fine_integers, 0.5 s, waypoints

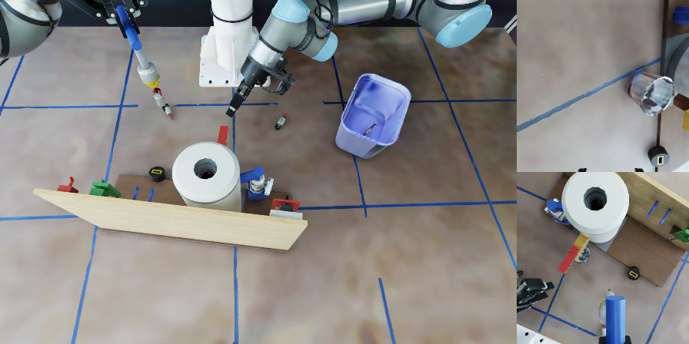R 425 -159 490, 1 1 -100, 40 -92 -1, 17. L 333 -1 145, 28 -49 -82, 85 -27 45, 44. Camera 849 21 817, -42 6 -91, 5 100 4
42486,-15906,49010,-30644,-6323,-199,1675,33317,-149,14498,21198,13968,-495,4420

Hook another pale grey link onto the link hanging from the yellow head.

42568,-15972,49315,-30646,-6373,-209,31,31043,12818,9222,12773,26090,-1167,4396
